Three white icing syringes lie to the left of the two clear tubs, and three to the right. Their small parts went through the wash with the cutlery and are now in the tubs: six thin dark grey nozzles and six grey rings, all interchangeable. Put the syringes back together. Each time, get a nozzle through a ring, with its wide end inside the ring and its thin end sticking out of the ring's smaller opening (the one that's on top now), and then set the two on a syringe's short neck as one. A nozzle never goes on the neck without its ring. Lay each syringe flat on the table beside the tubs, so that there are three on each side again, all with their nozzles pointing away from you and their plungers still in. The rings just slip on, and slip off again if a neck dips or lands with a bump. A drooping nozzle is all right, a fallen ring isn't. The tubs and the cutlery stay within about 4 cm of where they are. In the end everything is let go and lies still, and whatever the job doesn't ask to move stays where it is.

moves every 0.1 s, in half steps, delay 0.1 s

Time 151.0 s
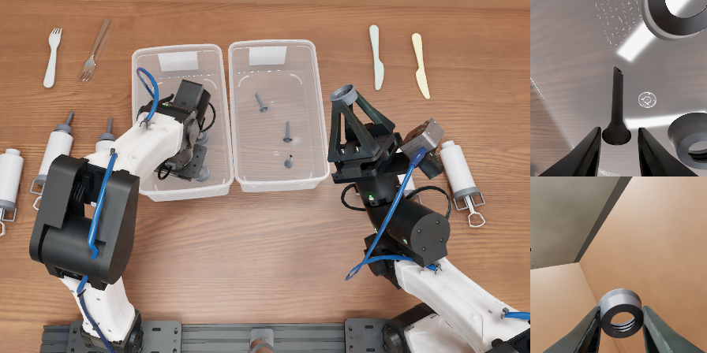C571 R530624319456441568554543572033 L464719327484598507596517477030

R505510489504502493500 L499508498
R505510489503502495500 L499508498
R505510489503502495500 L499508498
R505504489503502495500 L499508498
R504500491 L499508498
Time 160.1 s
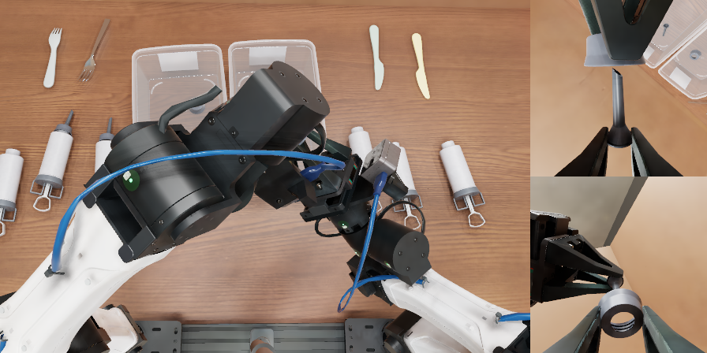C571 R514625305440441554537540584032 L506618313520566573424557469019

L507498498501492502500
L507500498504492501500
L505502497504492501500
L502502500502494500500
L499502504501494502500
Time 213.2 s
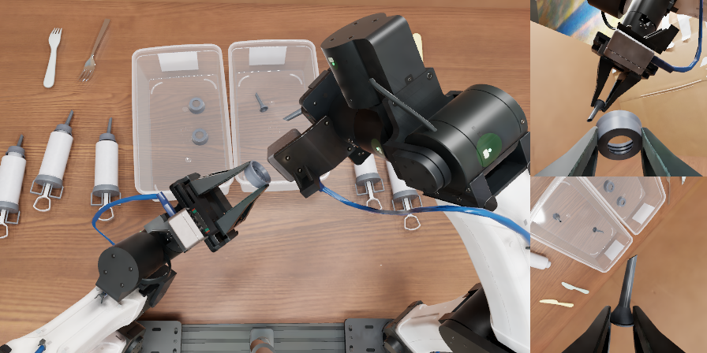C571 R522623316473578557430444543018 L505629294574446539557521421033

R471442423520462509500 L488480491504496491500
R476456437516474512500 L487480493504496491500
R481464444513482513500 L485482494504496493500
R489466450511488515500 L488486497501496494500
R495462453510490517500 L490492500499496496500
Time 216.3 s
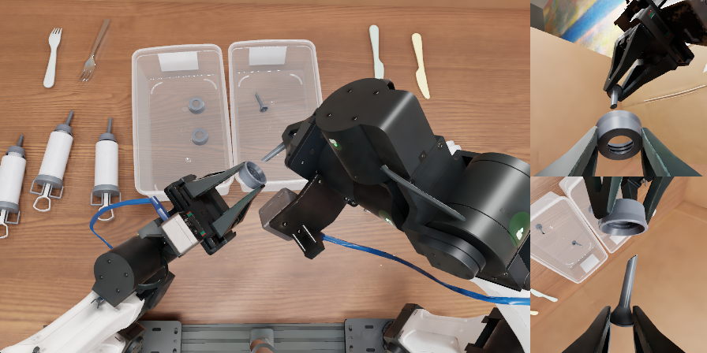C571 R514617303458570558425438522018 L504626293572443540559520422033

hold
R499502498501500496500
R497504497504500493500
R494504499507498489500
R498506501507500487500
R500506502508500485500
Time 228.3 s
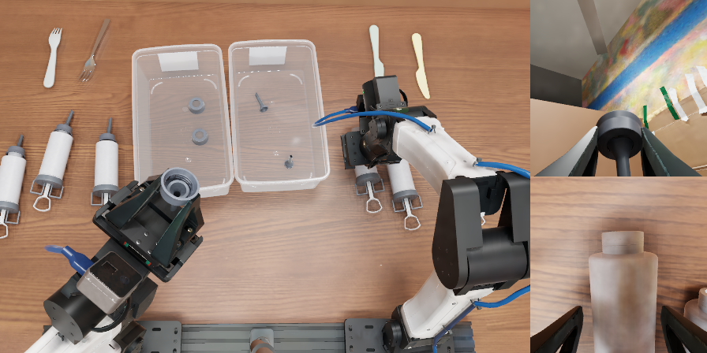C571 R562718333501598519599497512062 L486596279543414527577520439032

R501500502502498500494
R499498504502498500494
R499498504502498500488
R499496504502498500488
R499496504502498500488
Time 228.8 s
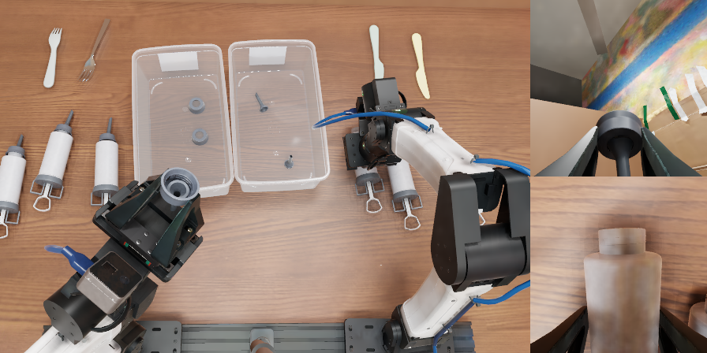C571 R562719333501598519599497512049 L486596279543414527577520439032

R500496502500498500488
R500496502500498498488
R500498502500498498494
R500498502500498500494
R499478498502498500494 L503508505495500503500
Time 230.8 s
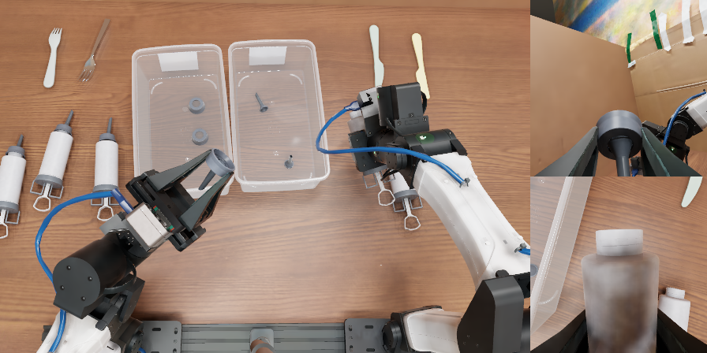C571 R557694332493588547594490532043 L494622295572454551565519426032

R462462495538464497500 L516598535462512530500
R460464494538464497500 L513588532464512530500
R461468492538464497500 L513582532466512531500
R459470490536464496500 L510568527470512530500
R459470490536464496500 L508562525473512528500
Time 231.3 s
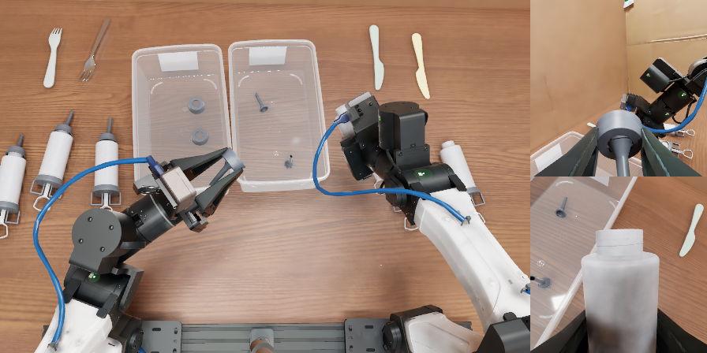C571 R551689333482573566586479547043 L498643304582488557558506418032

R457468492538464497500 L507556522475512527500
R455468489538464495500 L504548519477512525500
R454470487538464495500 L500536516485510521500
R454470487538464495500 L499528512489508518500
R454470485538464495500 L498516508495506511500
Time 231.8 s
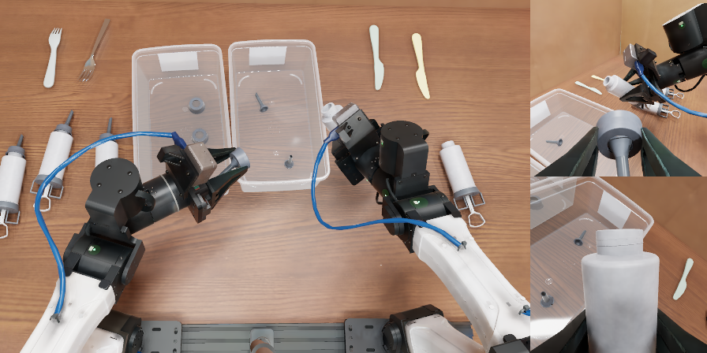C571 R545683335468553578575463555043 L499656309585516551552497415032

R453470482536464494500 L499508506498504508500
R451470480538464495500 L497502503
R451468480538464495500 L495502503
R450472478539464493500 L495502503
R448474475537464492500 L496502501
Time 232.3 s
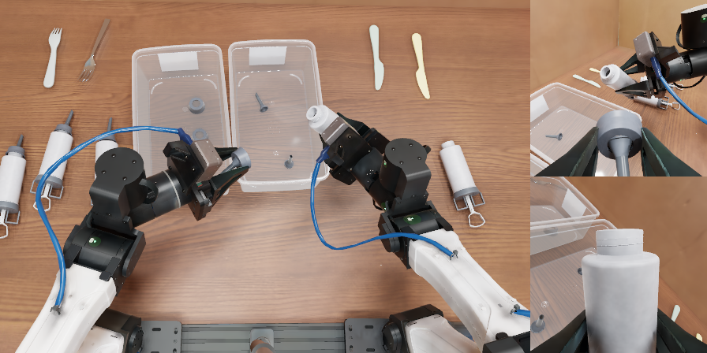C571 R537677335453531583562445556043 L500657309585520549551498414032

R447482473535464492500 L496502501
R445488472533464492500 L496500501
R440488469533466492500 L496500501
R435486464533466492500
R435488462525472492500
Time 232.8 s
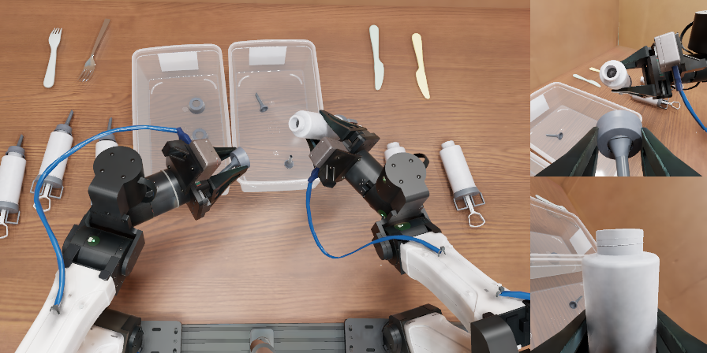C571 R528670332437509577549428549043 L499657310585521549550498414032

R443492463516480494500
R452492468513486497500
R464494477509492498500
R472500481
R479500485
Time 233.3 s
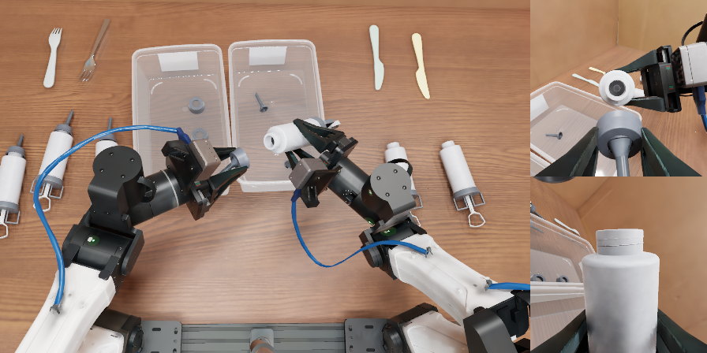C571 R518667326427503568540421546043 L499657310585521549550497413032

R484500488
R488498489
R488494489
R486492488
R490488489
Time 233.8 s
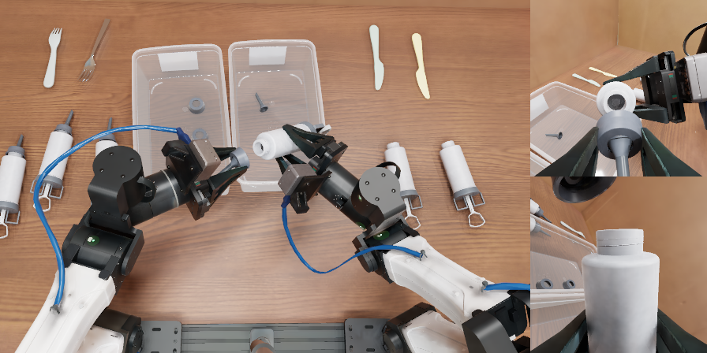C571 R514668324426504568538421547043 L499657310585521549550497414032

R496486493503504503500
R501486494503504503500
R501488494
R501486494
R499486494
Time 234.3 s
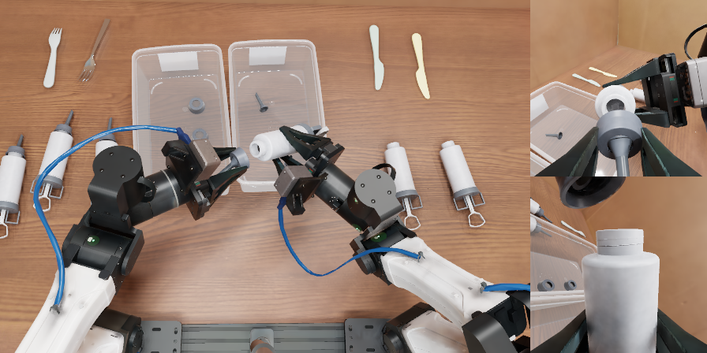C571 R513668323427505568539421547043 L499657310585521549550497414032

R501490496
R500496498
hold
hold
hold
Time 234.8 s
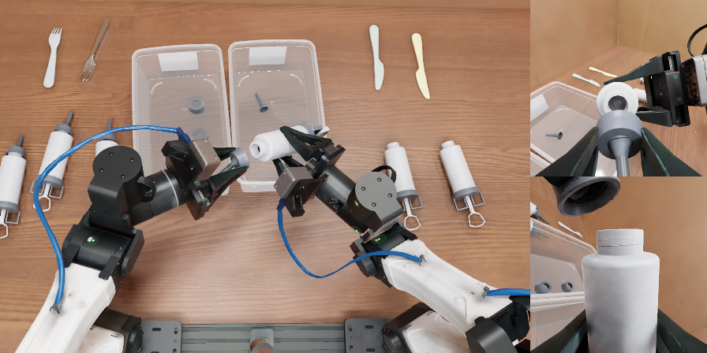C571 R513667323428503569540420545043 L499657310585521549550497414032

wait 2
R499498498498502500500
R497498495496504501500
R497498495494508501500
R497498497494510501500
R493496496494508501500
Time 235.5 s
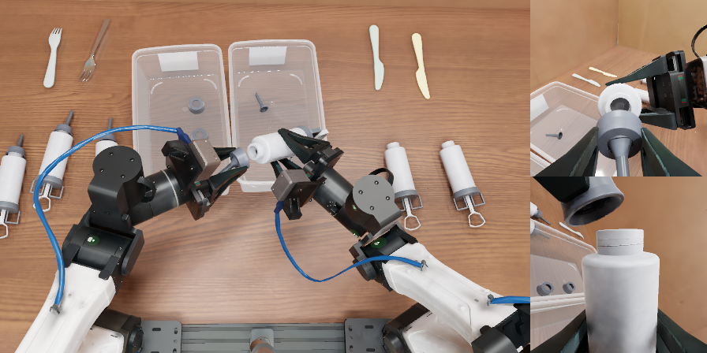C571 R512666321428504570540420546043 L499657310585521549550497414032

R487494495495506503500
R484490496497504503500
R484490496
R489488502
R490488500
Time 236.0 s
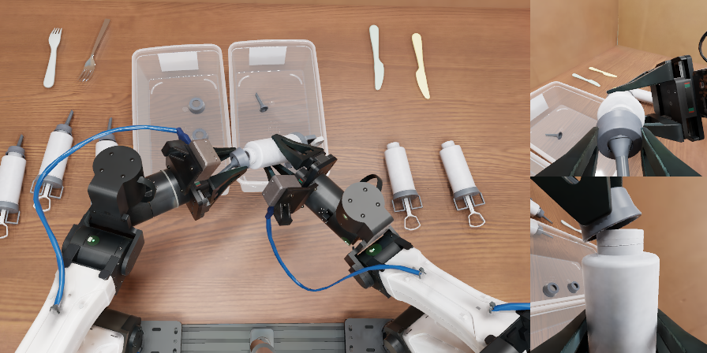C571 R510667319430507571540421546043 L499657309585521548550497413032

R488488499
R488492497
R488494497
R488498497
R489504495
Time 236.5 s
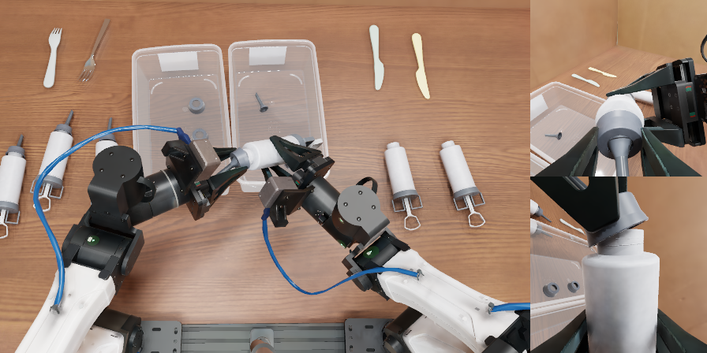C571 R509667319432506573541421545043 L499657309585521548550497413032

R487508495
R487512495 L500504502
R489512495 L500504502
R489512495496496501500 L500504500
R489512495496494501500 L500504500
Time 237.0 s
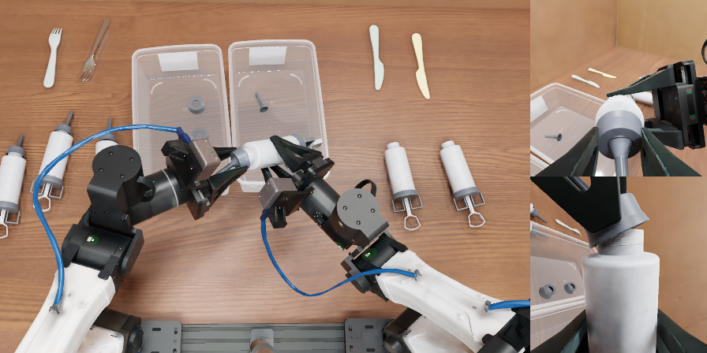C571 R509666319433504574542420543043 L499657309585520548549498413032

R488512497496494501500 L500504500
R486512497496494501500 L500504500
R489510495496494499500 L500504500
R489508493496494499500
R491506494498494500500
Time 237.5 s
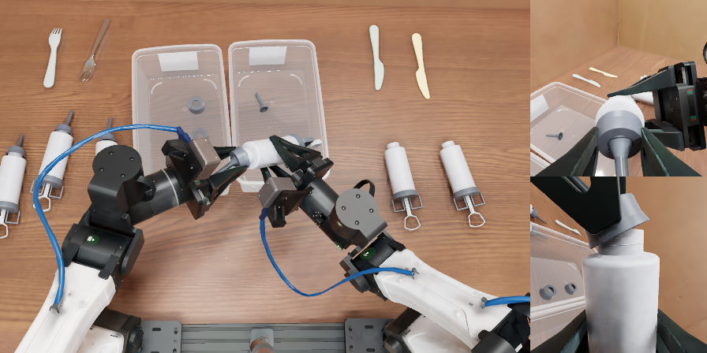C571 R509667319433504574543421544043 L499657310585521549550497414032

R491506494499494498500
R491506494
R491504494
R493504494
R493504494
R493504494
R493502496
R493502496
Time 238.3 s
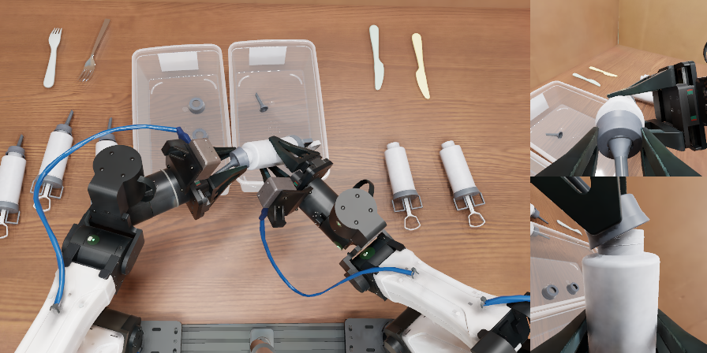C571 R508667319433505574543422545043 L499658310585521549550497414032

R495500497
R495498497
R495498497
R495498497
R495498497
R497498497
R497498497
R497498497
R497498497
R497498497
R496494499506496491500
R498490500512496484500
R500484500520494476500 L502496499
R502480500526494471500 L502496499
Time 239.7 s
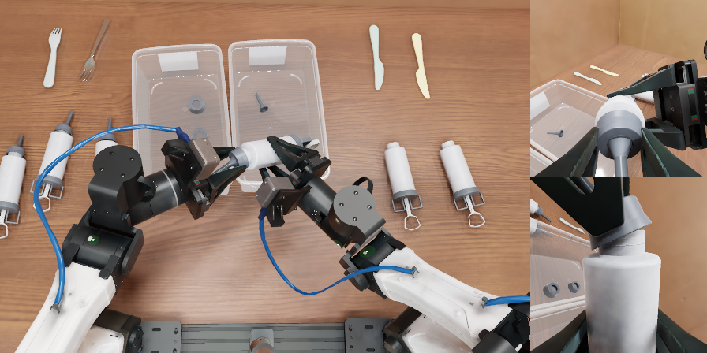C571 R508668319432507573540420545043 L499658310584522549551497414032

R502478500526492469500 L502496499
R500476500528492470500 L502496499
R499476498527492472500 L503496497
R499474498525492473500 L503496497
R499474498523492475500 L502496499
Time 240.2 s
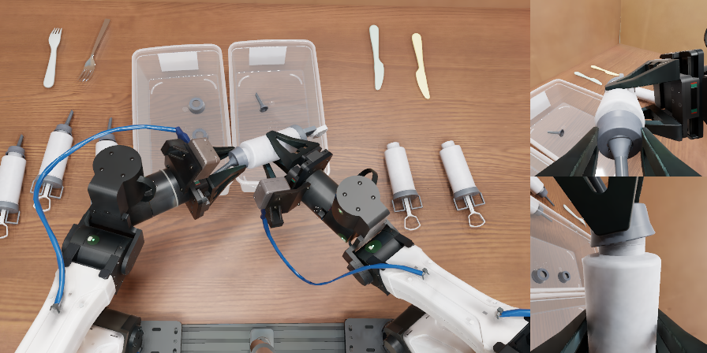C571 R508665320431511572523409536043 L498658310584522550551497414032

R499474498522494477500 L502496499
R502476499521496480500 L500496498
R506478501518498484500 L500496500
R510482502512500493500 L500496500
R511488505506500499500
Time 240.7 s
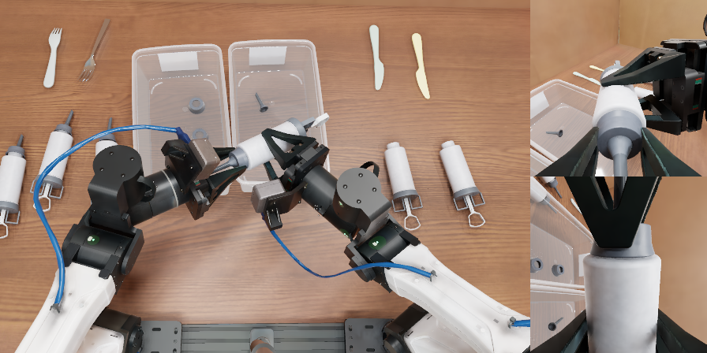C571 R507662320429514569509404528043 L499658310585522549551497414032

R512490503
R511490505
R511490505504504501500
R511490505504506501500
R511490505504506501500
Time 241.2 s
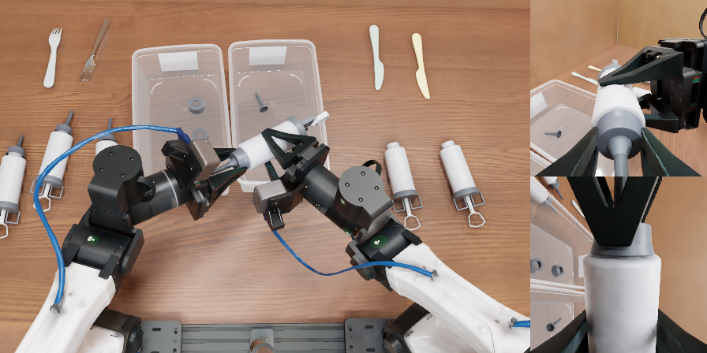C571 R507662320428514568508404527043 L499658309585521548550497413032

R511490505504506501500
R511490505504506501500
R509492504504504501500
R509494504
R509496504
R509496504
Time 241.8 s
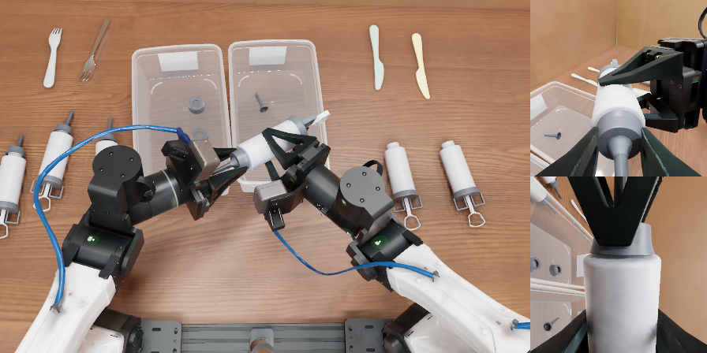C571 R508661320428513568507404526043 L499658309585521548549497413032

R507498504
R507498504
R507498504
R507498504
R505498503
R503498503
R503500503
R503500503
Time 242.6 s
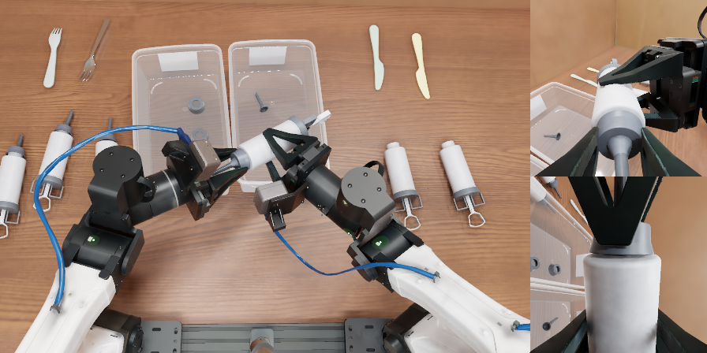C571 R508661320428512568507403525043 L499657309586521548549497413032

hold
L500500502500500500529
L500500502500500500529
R503500505 L500502498500502500516
R504500507 L503504497
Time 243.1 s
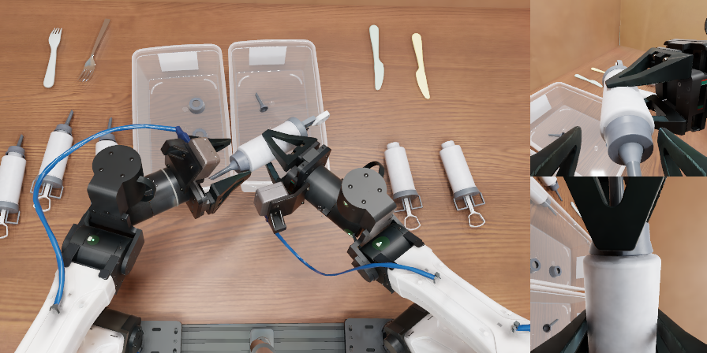C571 R508661319427512568507403525043 L499657310584521550551498414059

R502498507 L503504495
R502500507 L503504495
R508498508497504505500 L482504481
R512496511491504510500 L462506468
R517498514488504516500 L447506456496502499500
R519496515485502519500 L443512447494502499500
R519498513485500521500 L456526461484496496500
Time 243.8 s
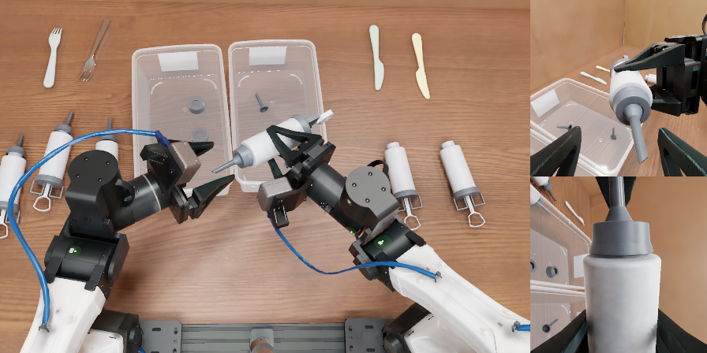C571 R509659321428510569513405527043 L491656308582521552554497416059

R516504510483498520500 L469534476479490495500
R514506510481498520500 L479544495466482494500
R514510510481496520500 L479550509458474494500
R519514513476500521500 L478550521454466493500
R523520514470502522500 L478546530452462494500
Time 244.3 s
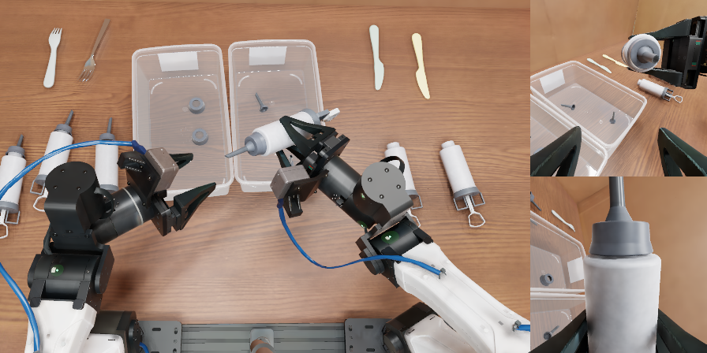C571 R513657323428504570527410533043 L484659305578527557562485423060

R531530516463508524500 L479544534452460494500
R538536520458512527500 L483534535456460495500
R544544521455518526500 L485530537458458494500
R547544520453522526500 L485526537458456494500
R549544520453526524500 L485530537458454494500
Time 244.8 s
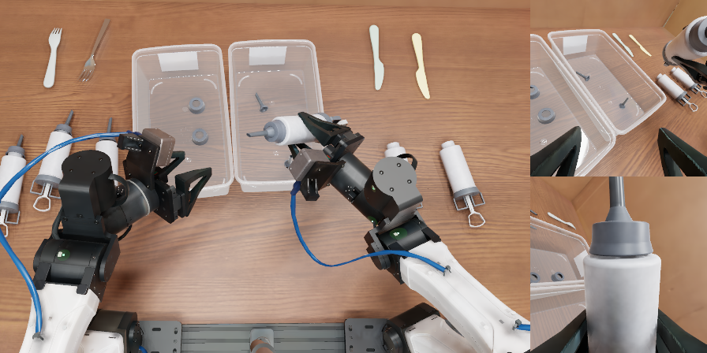C571 R520662327433510574543425549043 L481666312564543564577465446060

R554538521457530523500 L483530537458454494500
R558536522460534521500 L483530535458454494500
R558538522460534519500 L483530535460452494500
R558536524462536520500 L488530534462452495500
R558532524463538518500 L486532534462452495500
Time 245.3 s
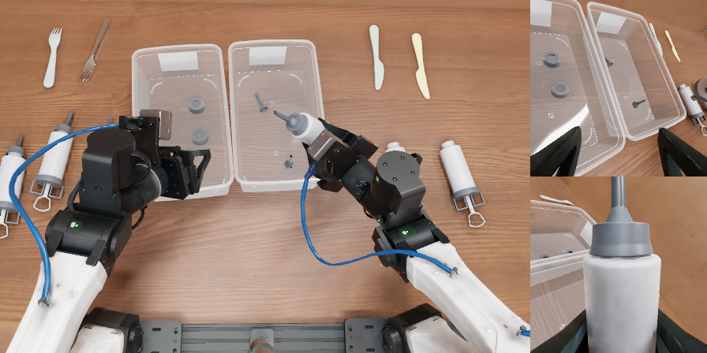C571 R530672329445527579560447560043 L479672319549558565585453478060

R557528526465538518500 L486532534464452495500
R556522530467538517500 L486532532464450495500
R554514534469538517500 L489532530466450496500
R552520531468538515500 L489532530466450496500
R553526529468540515500 L491532529467450498500
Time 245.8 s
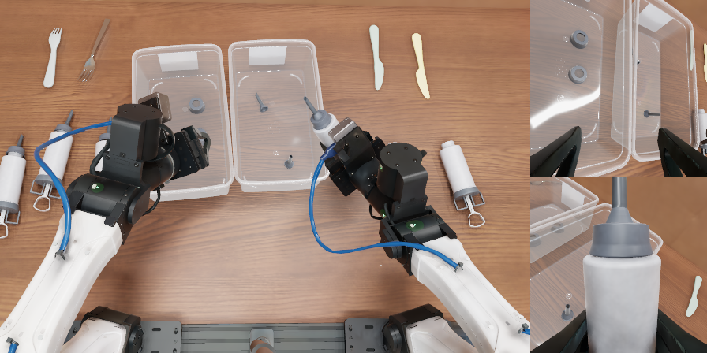C571 R540683330460546580577469556043 L478678325533573560585450514060

R553526529468540515500 L491534529467448498500
R553528529466540512500 L491534527469448499500
R551526529467538510500 L491536527470448497500
R547526528467538508500 L492536525472448497500
R547528526468536507500 L494536525471448499500
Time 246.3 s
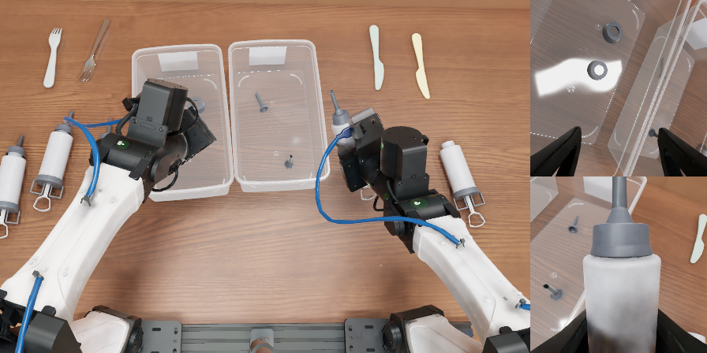C571 R550693331475565572590488542043 L477685331518585549576456548060

R546530523466534504500 L494538523471448499500
R544532523464534504500 L496538524473446500500
R540532522463532501500 L497538522473446500500
R538534522463530499500 L497540520473446500500
R534538521464526497500 L497540520475446500500
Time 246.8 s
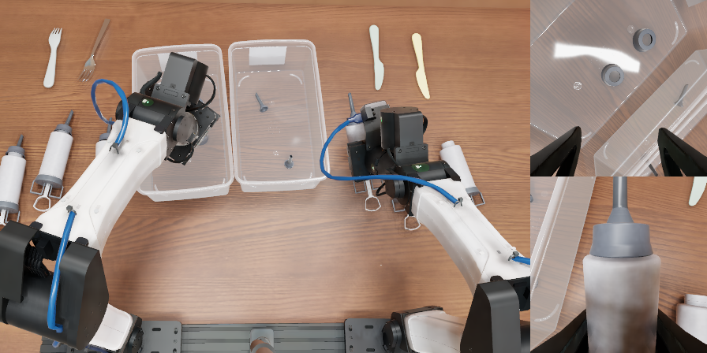C571 R557702331487584553597499524043 L476692337506594535556468576060

R530540520466522498500 L498542518475446502500
R524540518470516497500 L498544518475446502500
R517540516472512495500 L497544520477446503500
R511540515475506494500 L498546518477446503500
R509538514477504494500 L499544514477448503500
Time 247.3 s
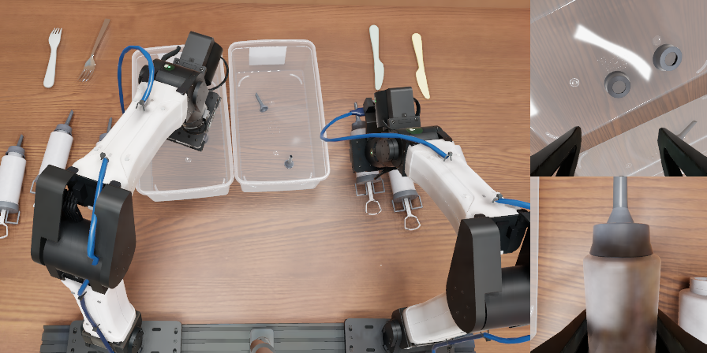C571 R561711332494595531599502513043 L477699342499598519529482594060

R509526513485502494500 L498534508483460504500
R509518513491502496500 L496532507485464504500
R507512512493502496500 L495528505485466503500
R508514510491502496500 L495530505485468503500
R508512508493502496500 L492528498487474503500
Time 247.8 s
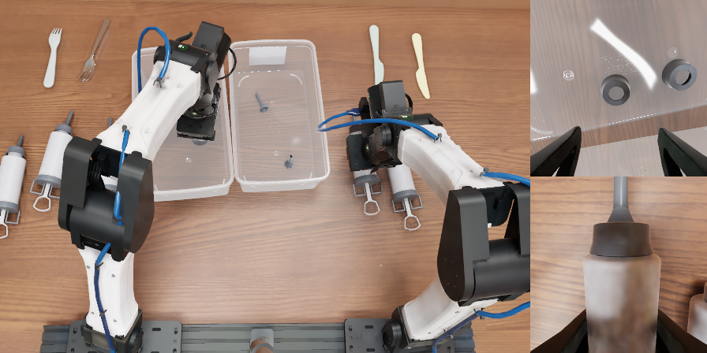C571 R561716332495597522599502512043 L478704345496600508508492599060

R508512510493500496500 L494528499487476503500
R506514510493500496500 L497526497487476503500
R508514510493500496500 L496528499487478501500
R506516508495500497500 L495524495489484502500
R506514508 L494518492491488502500
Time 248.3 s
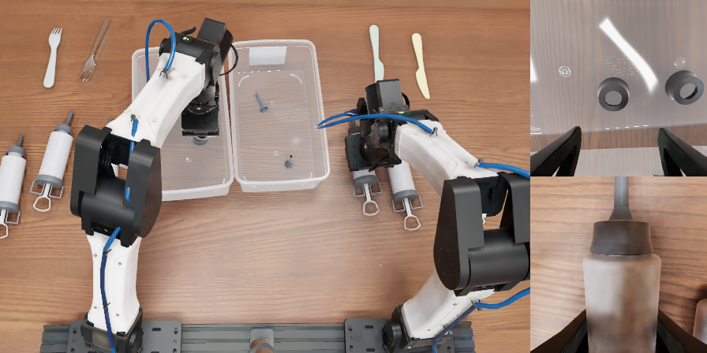C571 R561719332496598518599502512043 L478707347495600503496497600060

R506510510 L494514490491492502500
R506510508 L495514488493494502500
R506510508 L495516488493494502500
R506510508 L495516488493494502500
R506510508 L495516488493496502500
